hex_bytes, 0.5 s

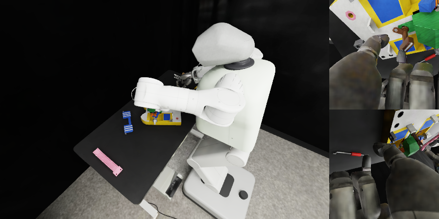R 134 825 1007, -37 87 -32, 68 2 -74, 15, tips -42 -84 194, -41 -105 194, -24 -79 96, -4 -83 91, 16 -88 80. L 14 810 770, -2 99 12, -29 -12 95, 30, tips -44 75 197, -44 114 197, -25 76 100, -5 79 94, 14 83 85. Camera 935, 0 74 67, 100 0 0

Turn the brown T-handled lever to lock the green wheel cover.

8427E77DD8048017F5D498008008008008008008008008008008008008008008008288797E883972F60FADE800800800800800800800800800800800800800800800
